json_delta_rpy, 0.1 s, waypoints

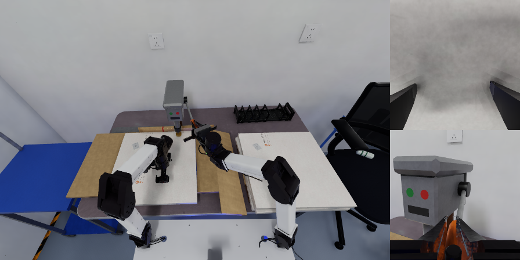R 453 79 279, 89 45 10, 46 -89 0, 10. L 278 225 91, 0 0 -100, 100 4 0, 87. Camera -119 55 863, 67 2 -75, 0 -100 -3

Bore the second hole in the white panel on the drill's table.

{"right": {"position": {"x": -0.3, "y": 1.0, "z": -44.4}, "rotation": {"roll": -2.9, "pitch": 2.8, "yaw": 0.9}, "grip": 0.10}, "left": {"position": {"x": -0.2, "y": -0.9, "z": -13.8}, "rotation": {"roll": 0.1, "pitch": 0.9, "yaw": -0.1}, "grip": 1.00}}
